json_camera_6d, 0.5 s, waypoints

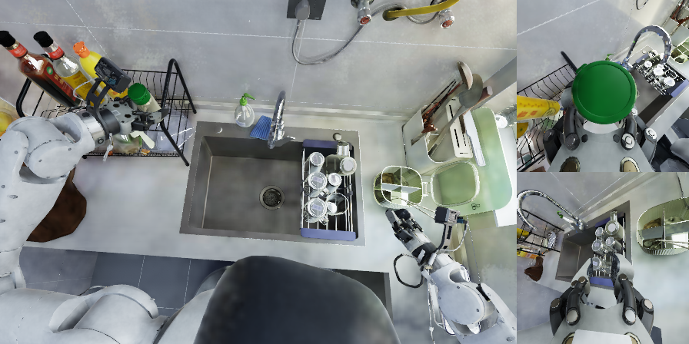R 374 115 723, -30 -68 67, 82 17 54, 32. L -249 -163 636, 59 -48 65, 75 62 -22, 49. Camera 931, 0 -32 -95
{"right": {"position": [0.374, 0.115, 0.723], "rotation": [0.482, -0.714, -0.509, 0.825, 0.173, 0.539], "gripper": 0.032}, "left": {"position": [-0.249, -0.163, 0.636], "rotation": [0.299, -0.618, -0.727, 0.753, 0.621, -0.218], "gripper": 0.049}}

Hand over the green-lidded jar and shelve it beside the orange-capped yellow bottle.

{"right": {"position": [0.449, 0.144, 0.751], "rotation": [0.689, -0.551, -0.471, 0.707, 0.370, 0.602], "gripper": 0.032}, "left": {"position": [-0.303, -0.211, 0.682], "rotation": [0.196, -0.678, -0.708, 0.905, 0.403, -0.136], "gripper": 0.007}}
